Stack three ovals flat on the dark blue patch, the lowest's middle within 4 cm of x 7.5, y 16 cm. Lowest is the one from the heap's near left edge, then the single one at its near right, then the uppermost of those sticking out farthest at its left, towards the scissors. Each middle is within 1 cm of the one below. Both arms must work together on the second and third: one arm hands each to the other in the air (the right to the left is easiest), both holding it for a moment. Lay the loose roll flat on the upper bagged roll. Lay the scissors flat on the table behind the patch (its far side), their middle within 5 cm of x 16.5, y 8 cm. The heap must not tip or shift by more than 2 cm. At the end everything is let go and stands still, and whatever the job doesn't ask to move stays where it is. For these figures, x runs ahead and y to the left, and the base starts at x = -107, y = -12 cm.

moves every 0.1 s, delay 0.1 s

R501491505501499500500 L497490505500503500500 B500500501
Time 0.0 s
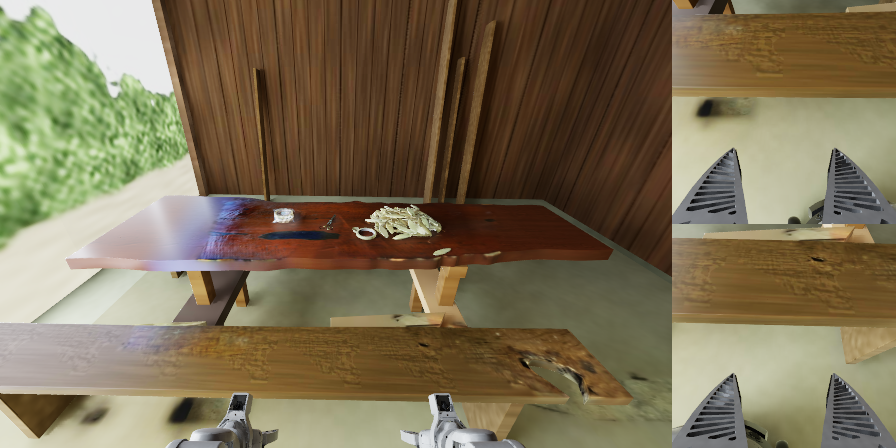C528 R561714348502587548600497501118e551610231 L442714351499586551600501502119e435610232 E500527

R503481511502498500500 L494479510501506499500
R505464520504496501485 L488461519503511499486
R506452527505495501486 L484449524503515499486
R509442534507495501482 L478440528503517499484
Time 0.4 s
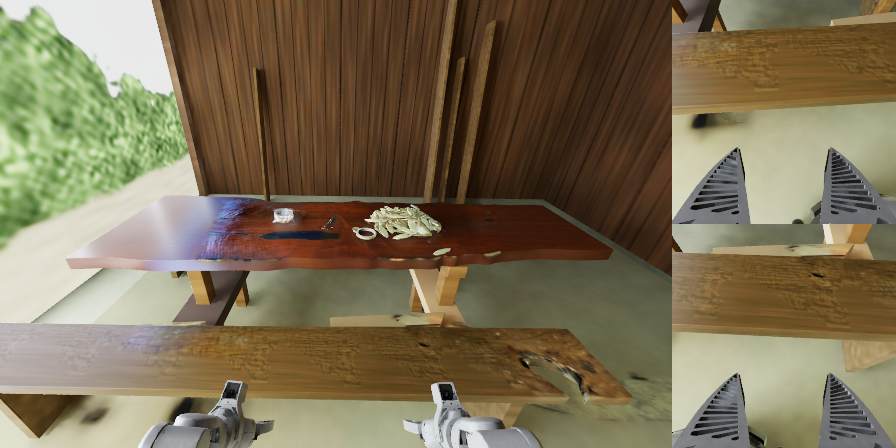C528 R561704353499586551600498505106e554610232 L440704355507585552599499490107e426607234 E500527

R510439536507494501489 L476437530504518499490
R511438536507494501482 L475435531504518499484
R511437537508494501488 L476435531504518500489
R510437537508494501483 L476434532504518500484
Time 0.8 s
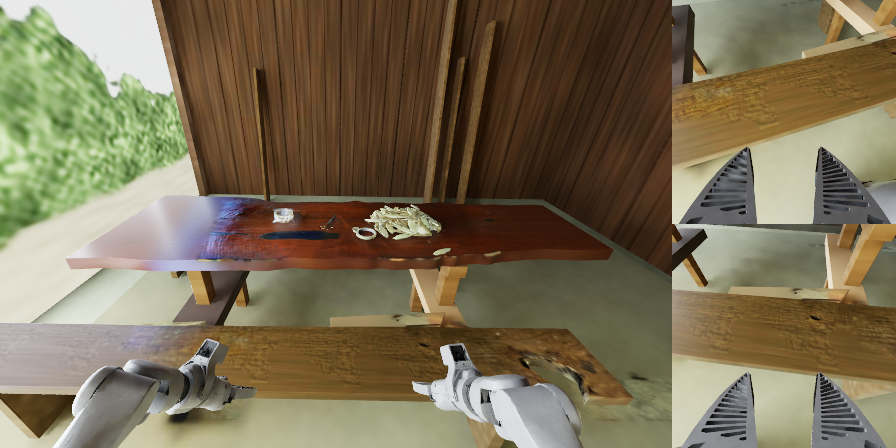C528 R565680366493581559599499513081e563611237 L433680366523583551594496465084e405596242 E500527

R510437536507494501489 L477434532504518499490
R511436536507494501483 L474434533504518500485
R511435537508494500488 L474434533505518500490
R510440534507495500485 L477438531505516499486
